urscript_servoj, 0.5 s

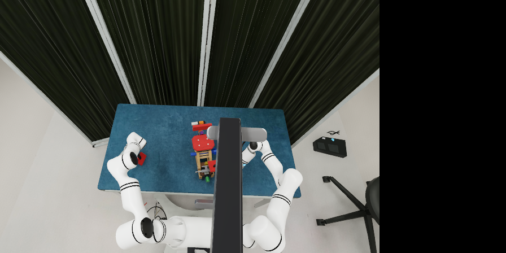R joints 54 -91 61 -56 108 87 -58, 342 -83 117, 28 94 -19, -35 -9 -93, 36, tips -9 74 133, -8 131 140, -15 90 84, -33 89 79, -52 94 76. L joints -70 -83 10 -46 65 -48 276, 410 391 41, -14 -50 -85, 24 82 -52, 46, tips -7 60 137, -6 126 144, 5 84 86, 23 85 82, 42 91 79. Camera -11 51 1268, 48 1 -88, 4 -100 1
servoj([0.9419, -1.5844, 1.0679, -0.9781, 1.8799, 1.5152, -1.0184]) # right
rq_move(166) # right
set_thumb([-0.009, 0.074, 0.133]) # right
set_index([-0.008, 0.131, 0.140]) # right
set_middle([-0.015, 0.090, 0.084]) # right
set_ring([-0.033, 0.089, 0.079]) # right
set_little([-0.052, 0.094, 0.076]) # right
servoj([-1.2272, -1.4464, 0.1687, -0.7957, 1.1300, -0.8430, 4.8117]) # left
rq_move(142) # left
set_thumb([-0.007, 0.060, 0.137]) # left
set_index([-0.006, 0.126, 0.144]) # left
set_middle([0.005, 0.084, 0.086]) # left
set_ring([0.023, 0.085, 0.082]) # left
set_little([0.042, 0.091, 0.079]) # left

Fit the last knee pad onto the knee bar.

rq_move(255) # right
set_thumb([-0.009, 0.073, 0.133]) # right
set_index([-0.008, 0.131, 0.139]) # right
servoj([-1.2301, -1.4895, 0.1833, -0.7860, 1.1439, -0.8262, 4.7710]) # left
rq_move(124) # left
set_thumb([-0.007, 0.060, 0.136]) # left
set_middle([0.006, 0.084, 0.087]) # left
